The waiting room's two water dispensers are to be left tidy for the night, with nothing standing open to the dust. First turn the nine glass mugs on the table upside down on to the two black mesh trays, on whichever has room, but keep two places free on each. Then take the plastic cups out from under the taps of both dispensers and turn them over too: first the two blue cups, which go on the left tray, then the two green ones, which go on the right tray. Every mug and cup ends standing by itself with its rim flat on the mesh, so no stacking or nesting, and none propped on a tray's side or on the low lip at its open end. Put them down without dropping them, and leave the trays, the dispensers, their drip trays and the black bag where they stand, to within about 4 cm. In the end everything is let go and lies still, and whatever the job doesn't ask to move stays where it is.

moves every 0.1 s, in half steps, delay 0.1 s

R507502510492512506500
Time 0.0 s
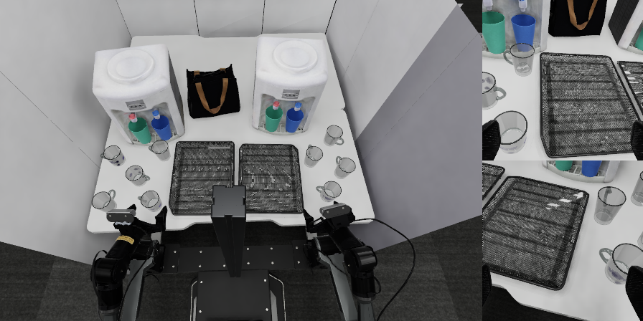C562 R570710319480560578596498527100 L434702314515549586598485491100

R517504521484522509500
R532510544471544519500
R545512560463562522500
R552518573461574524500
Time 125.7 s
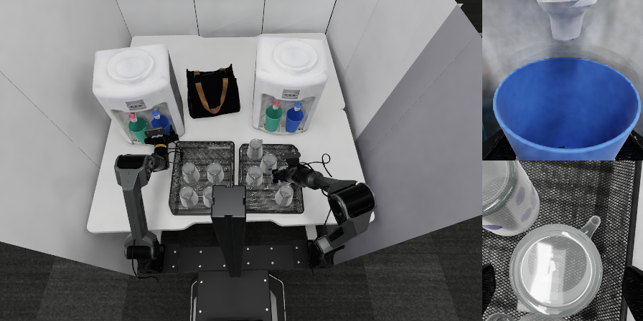C562 R553752369495590543599500511093 L416749423485527595599499516069

R481416483513508525500 L500492492502500500460
R469430486518514537500 L503486484
R464450492522516543500 L508486456
R462464494522518547500 L512486429
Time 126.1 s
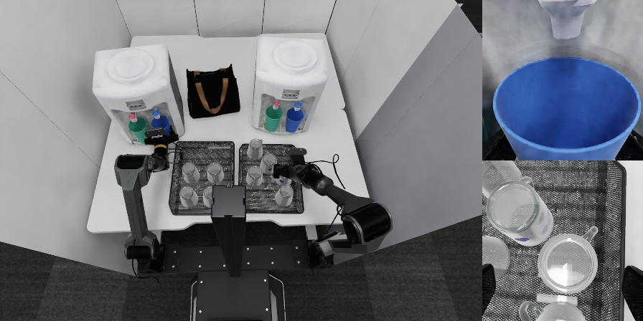C562 R551739368488586549599510506093 L416749423484527595599500516069

R458470500521518551500 L519466405
R456470504521516555500 L525442393502500496490
R454468506519514555500 L572416422512508471490
R452466508517512557500 L609400453521512447490
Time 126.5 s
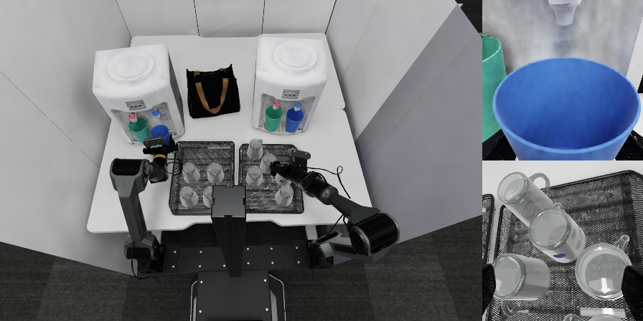C562 R546733368473574561594535499093 L418747409485530594599501515069

R451464510515512557500 L641406477522518427490
R449462509513510559500 L653418482518522419490
R449462509511506557500 L651434478510524414490
R449464509509504559500 L652442472504528412490
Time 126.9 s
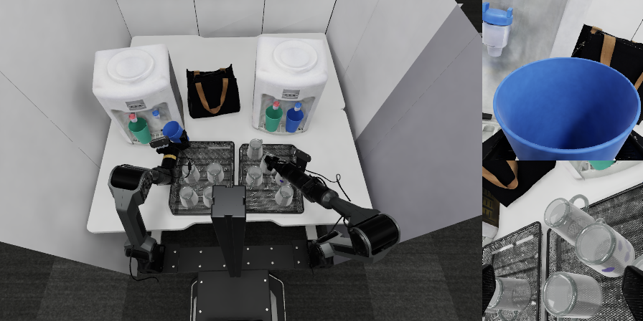C562 R538725370456555571576565497093 L441731404504520598593463504069

R450466507505502558500 L652444464501530412490
R450464505505500558500 L654442460496532414490
R452464504503496558500 L653440452492534415490
R452464502501494556500 L649436448490534415490
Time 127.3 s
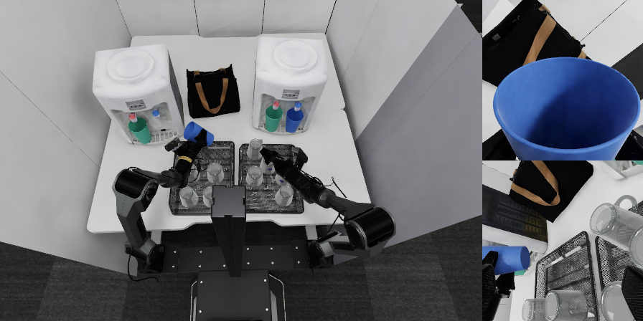C562 R530718373444535575551586498093 L465724399526513596564424493069

R456464500499494558500 L645434437484536415490
R458464500497492556500 L642434431482538417490
R462468498497492550500 L619438436482534429490
R468474498498492542500 L599444441483530439490
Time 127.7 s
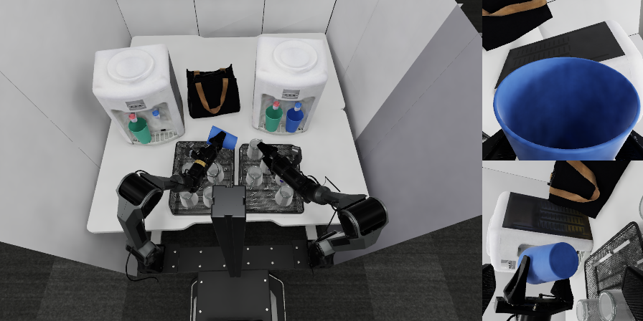C562 R524711374435516574522597498093 L489717389547506588524403495069

R476480497500492532500 L570452456488522455490
R482484499501494524500 L552458465492516466490
R488490499501496514500 L529466477499510480490
R492494498500496508500 L515470487503504488490
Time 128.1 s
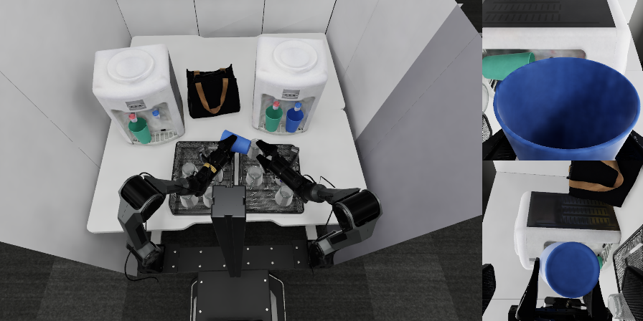C562 R521709374431506572507600498093 L499713383557503582502400502069

R494498498 L506472492504502492490
R494500498 L504474494504502494490
R496500500 L504474494504502494490
R496498500 L504474496506502494490
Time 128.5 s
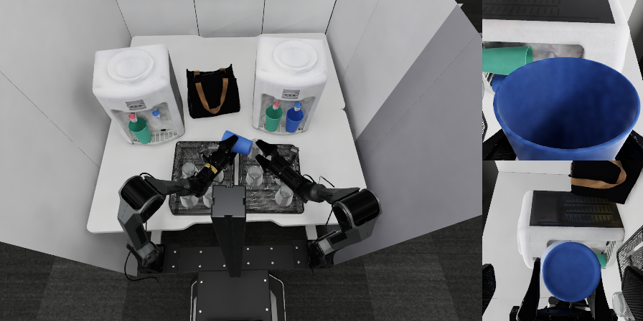C562 R520708374431505572504600497093 L501712382558502581498400503069

L504480496504500496490
L502488496
L502494498
hold
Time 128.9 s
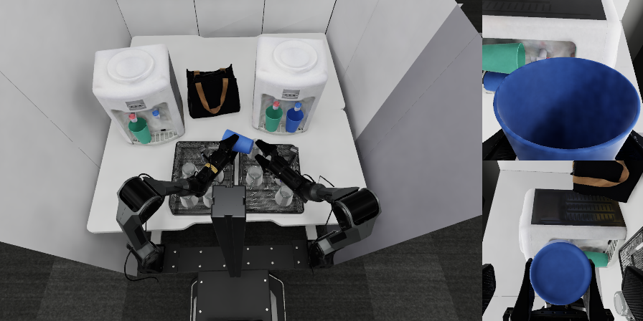C562 R520708374430504571503600498093 L502709381559499581496400501069

hold
hold
R473500511500500500495
R447500519500500500495
R441502523500502498490
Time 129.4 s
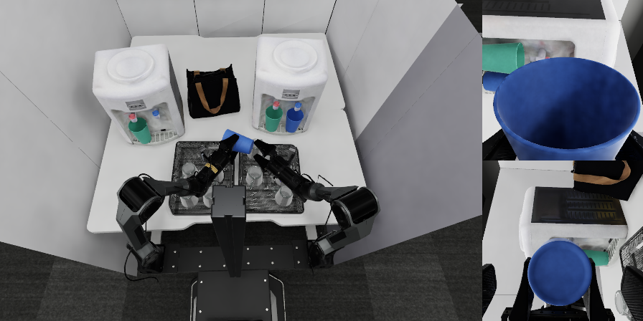C562 R517708374429503570503600498091 L502709381559499581497400501069

R451504524500504498490
R471508517498504496490
R485508511498504496490
R496508506498502496490
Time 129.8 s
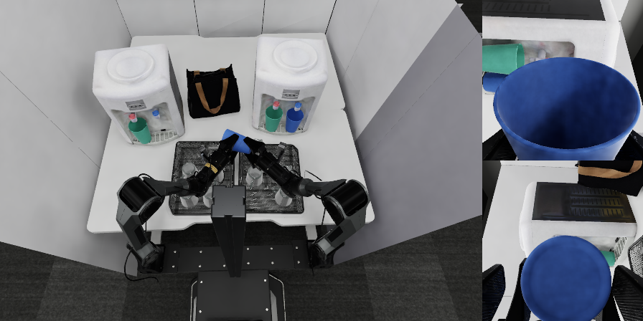C562 R509707377429502570502600499079 L502709381559499581497400501069

R500508502498502496490
R500506502498502496490
R502506502498502496490
R502506500500502496490
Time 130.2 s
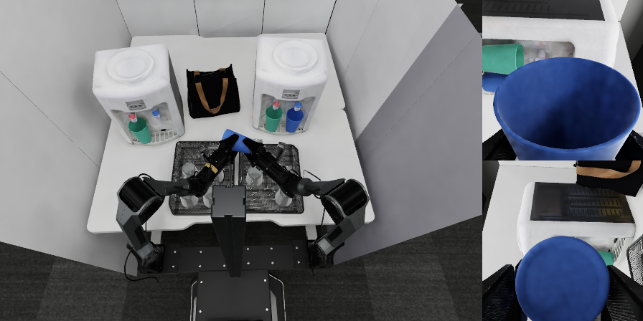C562 R509708378429503571503600498064 L502709382559499581496400501069

R502502500500502498490
R502502500500502498495
R502502500500500498495
R502502500500500498495
